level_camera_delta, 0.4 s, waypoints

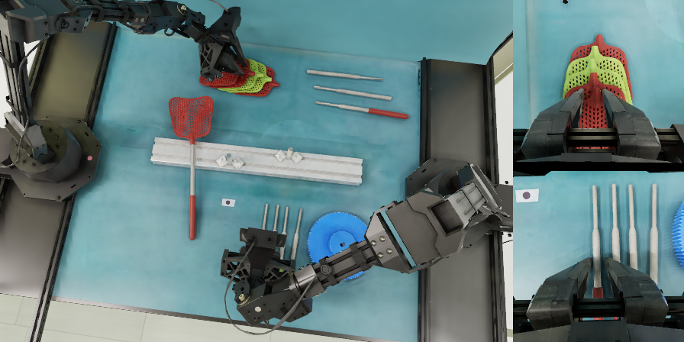R 23 883 80, 11 81 57, 99 -2 -15, 19. L -27 862 533, 69 70 -18, -24 -1 -97, 20. Camera 897, 1 96 29, 100 -1 0

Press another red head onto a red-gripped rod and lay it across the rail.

R497500500498500502499 L501503496501501500499
